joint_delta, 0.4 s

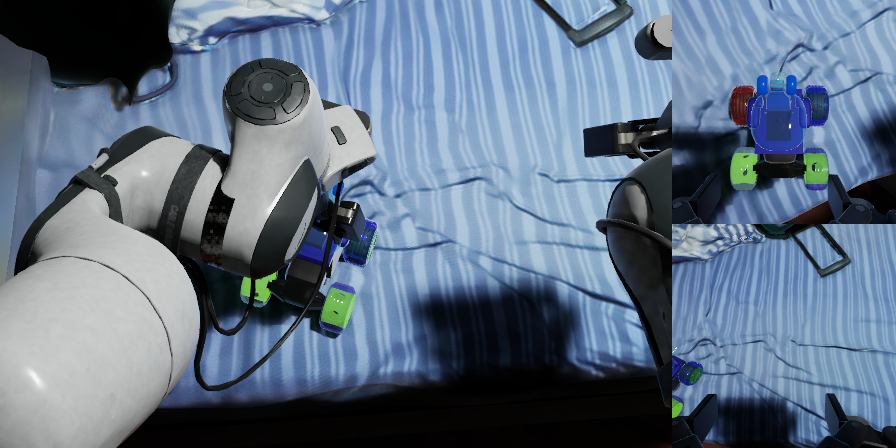R joints -5 -63 -6 -160 1 123 -10, 346 -299 376, 46 4 -89, 1 -100 -3, 90. L joints -15 -20 -15 -155 -7 142 -1, 370 43 181, 12 -6 -99, -40 -92 1, 89. Camera -61 34 1095, 43 -3 -90, -7 -100 0

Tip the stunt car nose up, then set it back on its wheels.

L500495499496500502498501
